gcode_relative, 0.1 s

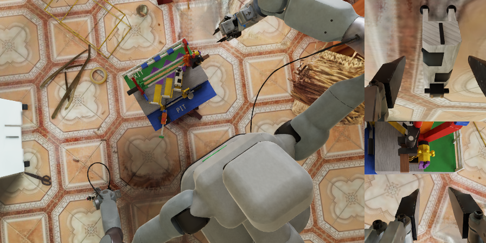R 479 -255 542, 21 45 -87, 98 -5 21, 32. L 202 730 50, 15 48 -87, -95 31 1, 65. Camera 223 91 1533, 4 -3 -100, -56 -83 0

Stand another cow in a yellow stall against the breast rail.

T1 G91 G1 X0.0 Y0.0 Z0.0 A0.0 B0.0 C0.0 S32.5
T2 G91 G1 X-0.3 Y0.2 Z-0.1 A0.0 B0.0 C-0.5 S25.1
